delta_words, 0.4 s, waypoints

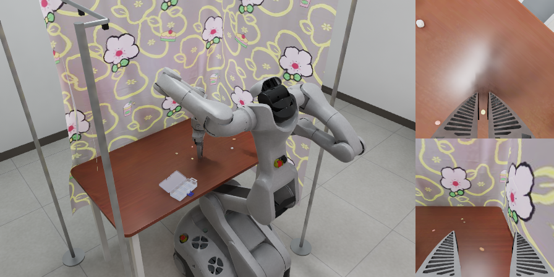R 215 1076 1737, -58 39 71, 77 0 63, 118. L -41 1200 1593, 0 100 -1, -18 -1 -98, 18. Camera 1233, 0 56 83, 100 0 0

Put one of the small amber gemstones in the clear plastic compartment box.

L left 56 away 10 cw 6 open 1
